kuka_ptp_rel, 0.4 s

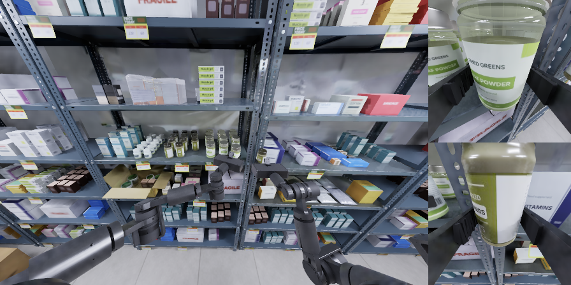R joints 125 -83 -94 -112 -17 71 10, 691 -300 47, 98 -1 -17, -1 -100 0, 55. L joints 25 105 -15 -45 16 50 -75, 743 -140 51, 88 -45 -18, -45 -89 0, 65. Torso joints 204. Base. Camera 52 0 496, 89 0 -45, 0 -100 0

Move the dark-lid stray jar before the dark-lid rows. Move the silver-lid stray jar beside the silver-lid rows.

R: PTP_REL {A1 -0.05, A2 -0.15, A3 0.16, A4 0.00, A5 -0.03, A6 -0.11, A7 -0.15}
R: GRIP(48.3)
L: PTP_REL {A1 -1.93, A2 1.88, A3 2.56, A4 6.45, A5 -1.28, A6 -4.19, A7 -2.47}
L: GRIP(58.9)
